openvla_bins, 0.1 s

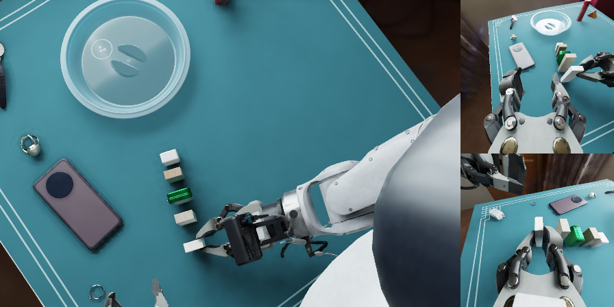R -44 145 924, -92 32 21, -29 -94 15, 14. L -144 210 868, -27 -81 51, 96 -29 5, 55. Camera 1015, 0 -16 -99

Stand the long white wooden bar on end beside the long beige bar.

128 128 130 128 128 128 0 128 128 128 128 128 128 116
